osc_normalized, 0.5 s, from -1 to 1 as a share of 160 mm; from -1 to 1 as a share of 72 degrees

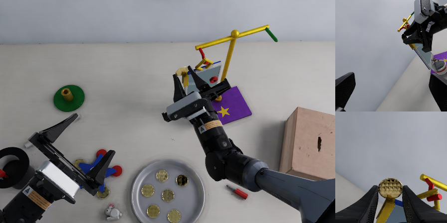R 405 -26 276, 93 36 4, 31 -85 44, 32. L 235 161 303, 82 -57 -3, -44 -61 -66, 99. Camera 2 -2 862, 47 2 -88, 2 -100 -1

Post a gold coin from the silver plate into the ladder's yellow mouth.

[0.008, -0.024, 0.001, 0.000, 0.000, 0.000, 0.57, 0.000, 0.000, 0.000, 0.000, 0.000, 0.000, -1.00]
